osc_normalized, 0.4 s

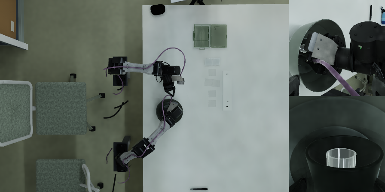R 333 15 26, 6 16 -98, 93 -37 -1, 56. L 339 164 227, 34 -76 -56, 2 -59 81, 67. Camera 173 176 1987, -1 -2 -100, 100 0 -1

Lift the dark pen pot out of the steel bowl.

[-0.002, 0.005, -0.001, 0.007, 0.002, 0.000, -0.15, 0.000, 0.000, 0.000, 0.000, 0.000, 0.000, -0.50]
